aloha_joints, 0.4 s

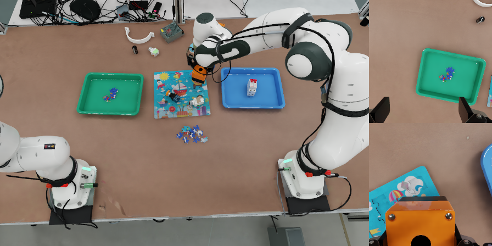R joints 30 35 11 -100 -10 135 71, 510 -95 89, 2 -1 -100, -41 -91 0, 73. L joints 3 -3 -9 -91 2 87 -12, 530 491 506, 0 4 -100, 10 -99 -4, 90. Camera -233 9 1076, 41 0 -91, -4 -100 -1
[0.048, -0.059, -0.149, -1.580, 0.043, 1.522, -0.201, 1.00, 0.526, 0.606, 0.187, -1.738, -0.183, 2.351, 1.244, 0.82]

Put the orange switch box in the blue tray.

[0.048, -0.059, -0.149, -1.580, 0.043, 1.522, -0.201, 1.00, 0.432, 0.305, 0.129, -2.066, -0.056, 2.380, 1.405, 0.68]
